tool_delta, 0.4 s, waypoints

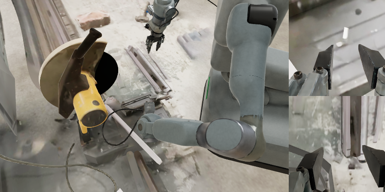R 45 808 1013, -13 98 15, 87 4 50, 51. L 13 962 657, -4 79 61, 100 1 5, 31. Camera 1096, 0 76 65, 100 0 0

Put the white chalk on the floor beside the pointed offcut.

R500500500500500500501 L496503554490499511499
